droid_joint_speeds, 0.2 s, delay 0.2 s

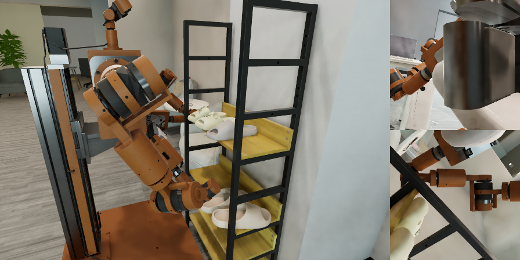R joints 120 -89 -140 -42 -25 -117 -10, 181 35 797, 60 77 -21, -21 -10 -97, 95, tips -131 -38 142, -201 -146 123, -178 -177 120, -151 -202 108. L joints -152 -74 27 39 26 133 -134, 214 278 763, 25 -93 -26, -51 -36 78, 0, tips -131 74 115, -193 156 104, -63 73 60, -41 97 49. Camera -31 -916 1230, 35 87 -34, 93 -37 0

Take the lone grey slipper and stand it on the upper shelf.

[-0.08, -0.02, 0.00, -0.25, -0.11, 0.28, -0.01, 0.17, 0.000, 0.000, 0.000, 0.000, 0.000, 0.000, 0.000, 0.000, 0.000, 0.000, 0.000, 0.000, 0.01, -0.06, -0.03, 0.01, -0.10, -0.10, -0.16, 1.00, 0.000, 0.000, 0.000, 0.000, 0.000, 0.000, 0.000, 0.000, 0.000, 0.000, 0.000, 0.000]
